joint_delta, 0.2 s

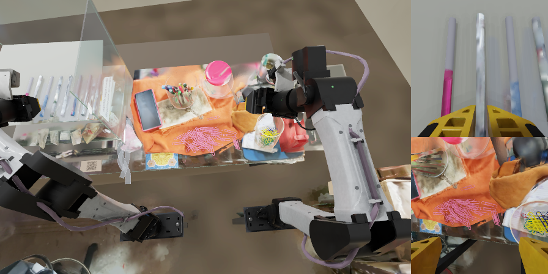R joints 0 76 80 -69 -18 9, 296 -156 258, 41 32 -85, 0 -94 -35, 70. L joints 52 111 113 -65 32 44, 351 511 261, 66 -2 -75, -1 -100 1, 8. Camera -9 23 798, 38 -2 -93, -7 -100 -1

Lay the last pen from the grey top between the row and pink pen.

R500500500500500500499 L500500500500498500492
